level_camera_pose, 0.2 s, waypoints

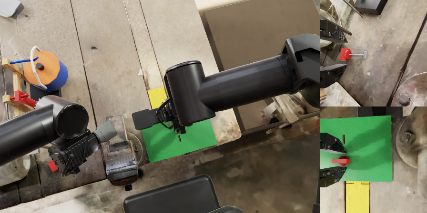R 52 862 167, 0 100 2, -26 -2 97, 30. L -314 841 40, -51 86 -8, 53 24 -82, 49. Camera 890, 0 97 25, 100 0 0
R513715292500600502474498597030 L421710260449586492553524418049

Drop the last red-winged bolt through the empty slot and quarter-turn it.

L419713259451586489554520418048
